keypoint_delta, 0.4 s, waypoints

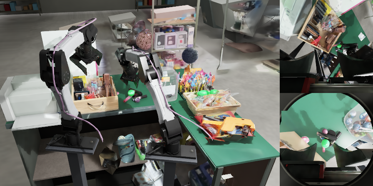R -48 677 1284, 26 82 50, 89 0 -47, 65. L -259 509 1151, -18 82 54, 63 -33 70, 87. Camera 771, 0 50 87, 100 0 0

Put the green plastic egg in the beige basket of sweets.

R493533491505501496497499501 L500500500
